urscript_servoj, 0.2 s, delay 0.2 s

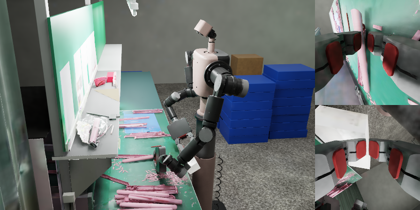R joints -97 106 -143 85 30 -72 -32, 108 88 15, -33 69 -65, -87 4 48, 9. L joints -104 -79 116 -29 79 -64 47, 357 110 21, 6 -87 -48, 5 48 -87, 22. Camera 533 1834 1027, -10 -93 -34, -99 11 0
servoj([-1.6980, 1.8440, -2.4912, 1.4770, 0.5316, -1.2562, -0.5650]) # right
rq_move(233) # right
servoj([-1.8171, -1.3711, 2.0249, -0.5119, 1.3847, -1.1112, 0.8204]) # left
rq_move(201) # left

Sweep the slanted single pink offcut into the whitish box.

rq_move(234) # right
servoj([-1.8316, -1.3834, 2.0242, -0.4673, 1.3778, -1.1124, 0.8516]) # left
